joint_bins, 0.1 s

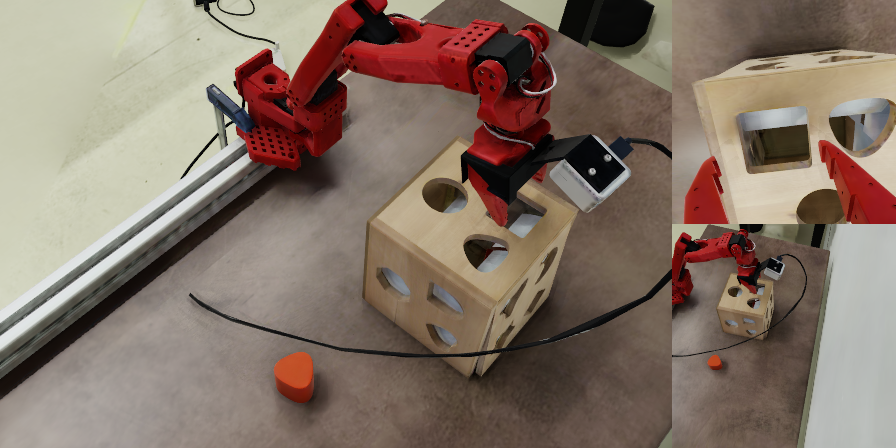R joints -3 24 -46 99 92, 261 16 157, 22 0 -98, 4 -100 0, 53. Camera 433 -380 696, -41 41 -82, 71 70 0

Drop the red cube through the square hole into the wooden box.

128 118 133 130 128 119
